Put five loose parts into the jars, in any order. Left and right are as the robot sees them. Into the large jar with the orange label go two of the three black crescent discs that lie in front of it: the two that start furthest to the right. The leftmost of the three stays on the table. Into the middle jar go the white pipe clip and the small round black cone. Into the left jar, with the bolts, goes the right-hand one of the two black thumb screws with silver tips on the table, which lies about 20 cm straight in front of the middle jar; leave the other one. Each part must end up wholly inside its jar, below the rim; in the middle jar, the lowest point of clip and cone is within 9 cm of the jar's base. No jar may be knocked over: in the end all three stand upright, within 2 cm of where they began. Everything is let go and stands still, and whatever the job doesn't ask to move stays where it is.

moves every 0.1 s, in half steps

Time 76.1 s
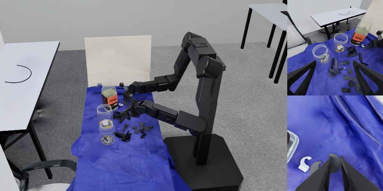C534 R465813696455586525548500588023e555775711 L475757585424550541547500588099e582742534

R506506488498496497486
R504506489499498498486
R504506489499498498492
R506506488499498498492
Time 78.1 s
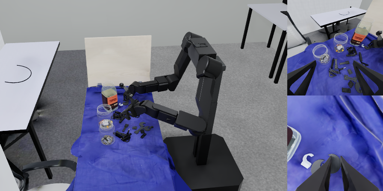C534 R467813694457587523546500589022e555775712 L475757585424550541547500588099e582742534

R503456508
R498436517502500506490
R487416523503502510490
R478428527503502513490
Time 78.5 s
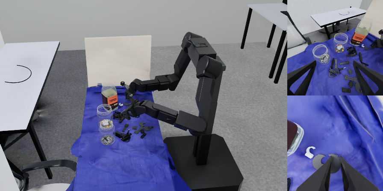C534 R470807694460589522546498589022e555775713 L475757585424550541547500588099e582742534

R476452518503502513490
R479466516503502510490
R480468513502502509490
R480468513503502510490
R480468513503502510490
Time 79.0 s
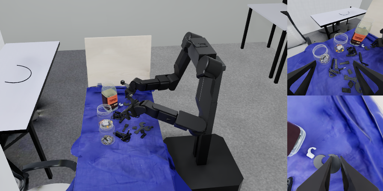C534 R470805694459588522546499589022e555775714 L475757585424550541547500588099e582742534

R481472512502502509490
R486478508
R491486505
R495494504
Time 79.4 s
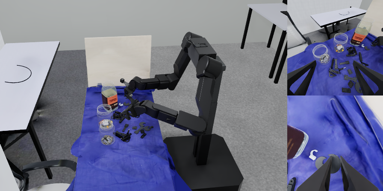C534 R468803695456587523546500589022e555775715 L475757585424550541547500588099e582742534

R497498502
hold
hold
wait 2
R502482499500498500490
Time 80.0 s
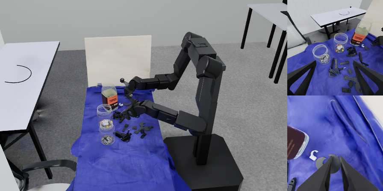C534 R468802695456587523546500589022e554775715 L475757585424550541547500588099e582742534

R500462497
R486422485503490510490
R476396473505484516490
R468382464503480520490
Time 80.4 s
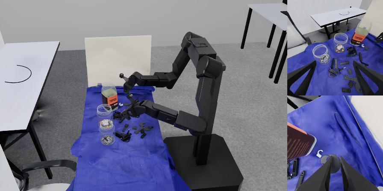C534 R466788694451584523541499591022e550772717 L475757585424550541547500588099e582742534

R463382462503478523490e469484489
R463384462504476525490e472486484
R469390460500476523490
R465388451500474526490
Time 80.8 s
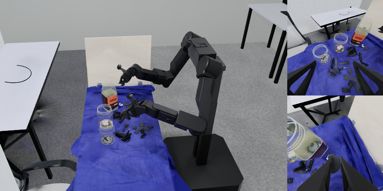C534 R459769689437576519528499596022e544769717 L475757585424550541547500588099e582742534

R458388449501472527490
R450404445501474524490
R440420445501476522490e456470473
R445458449501482514490e468478469
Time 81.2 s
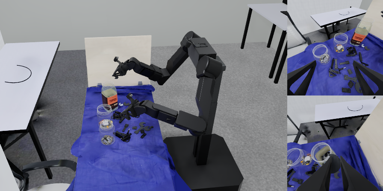C534 R447745679420559505508501600021e534762715 L475757585424550541547500588099e582742534

R457500455495490504490
R469520463499492498490
R474518470499494498490
R480508470499494498490
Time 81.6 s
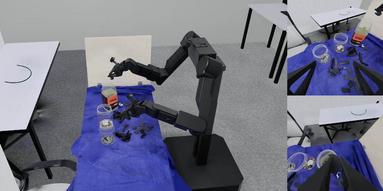C534 R440745674418557502503502600021e531760712 L475757585424550541547500588099e582742534

R486512473499494498490
R489516476
R490522477
R489520476498494497490
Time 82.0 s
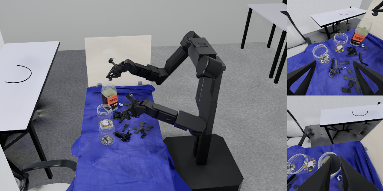C534 R438746672417556501502502600021e531759711 L475757585424550541547500588099e582742534

R492516476499494498490e493494498
R491516479
R494514482
R497512490
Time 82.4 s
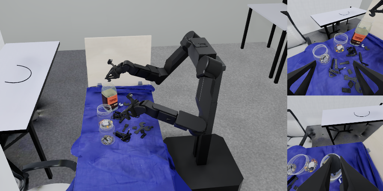C534 R436747670416555499500502600021e529758710 L475757585424550541547500588099e582742534

R500512490
R501510489
R501510489
R501510492
R501508492
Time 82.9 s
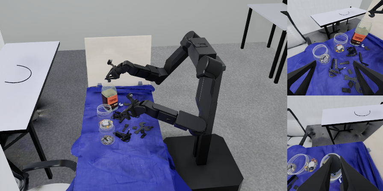C534 R436748670417556499500502600021e529758710 L475757585424550541547500588099e582742534

R501504494
R501502494
R501500494
R502500496
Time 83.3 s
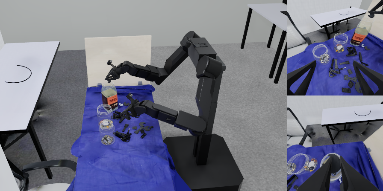C534 R436748669417556498500502600021e529758710 L475757585424550541547500588099e582742534

hold
hold
hold
R502510499500498497490
R502522499501498492490
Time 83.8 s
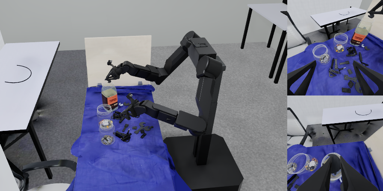C534 R436749669417556498499503600021e529758710 L475757585424550541547500588099e582742534

R501532502504498489490
R500538503506498488490
R501524504504500492514
R499512506502502496509
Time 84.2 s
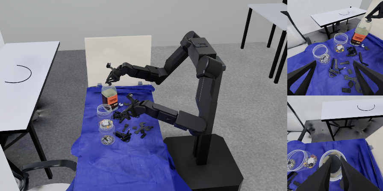C534 R436754668422562498498501600023e529758710 L475757585424550541547500588099e582742534

R499504506502502499506
R499502506
hold
R498500504
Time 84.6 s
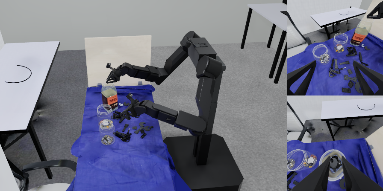C534 R436754668422563498498500600030e529758710 L475757585424550541547500588099e582742534

R502490506500500503500
R506478505
R534474514500496503500
R558468523500490503500
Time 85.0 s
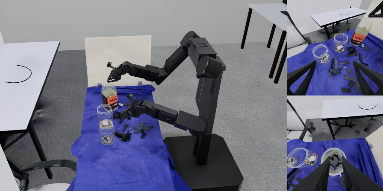C534 R440751668423563496496501600030e530759711 L475757585424550541547500588099e582742534

R548478526501492504500
R552510528500490500527
R567524524499484496527
R563522532502488499516
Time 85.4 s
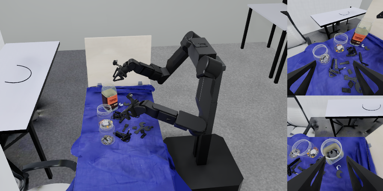C534 R450751672424564489487500599055e536762720 L475757585424550541547500588099e582742534

R552538531502486499500
R546550520500482497500e549520561
R545558529501488494500e548516559
R535566526504484495500
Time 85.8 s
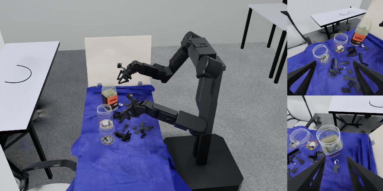C534 R457760676427565480475501597056e543765730 L475757585424550541547500588099e582742534

R529568511502480496500
R528582516505482494500
R523590517504482492500
R519598521505484491500
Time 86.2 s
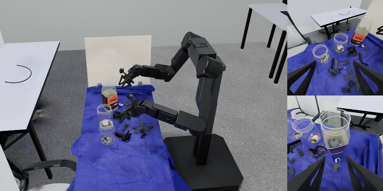C534 R460771675431565469460501592056e549767737 L475757585424550541547500588099e582742534

R517600522507486490500
R513600517507488490500
R509600515505490491500
R511602514504490489500
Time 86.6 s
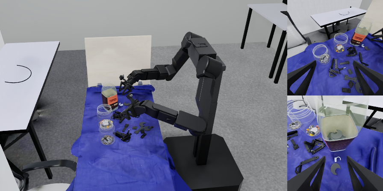C534 R460784675435566464451500587056e552766740 L475757585424550541547500588099e582742534

R513574517505496491500
R508568517505500491500
R502560506504496495500
R502566506504496495500
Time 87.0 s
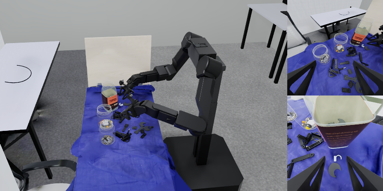C534 R460795676438569462448500585056e552766741 L475757585424550541547500588099e582742534

R501554504
R501542504502500496500
R503528500
R500520497
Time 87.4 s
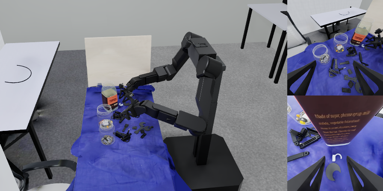C534 R460803677440570462447500585056e552766741 L475757585424550541547500588099e582742534

R498516494
R498518494
R496516495
R495516496
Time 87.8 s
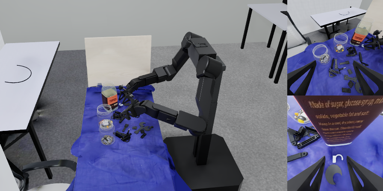C534 R459806676440570462447500585056e551767739 L475757585424550541547500588099e582742534

R496514498
R499510498
R500504497
hold
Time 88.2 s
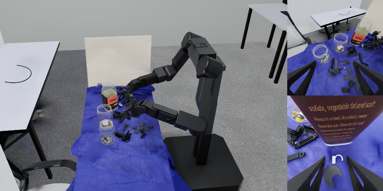C534 R459808676440571462447500585056e551767739 L475757585424550541547500588099e582742534

hold
hold
hold
hold
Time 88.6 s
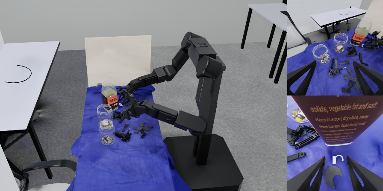C534 R459808676440571462447500585056e551767739 L475757585424550541547500588099e582742534

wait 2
R496504501
R491508502
R488512504
R492510503
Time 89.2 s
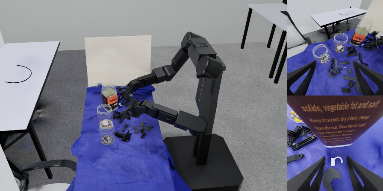C534 R457809676440570462447500585056e550766738 L475757585424550541547500588099e582742534

R497512502
R497514502
R498512501
R498506501
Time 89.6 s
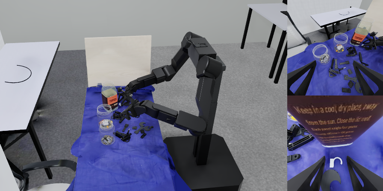C534 R456811676440571462447500585056e549766738 L475757585424550541547500588099e582742534

hold
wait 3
R501504502
R501510502
R501514502
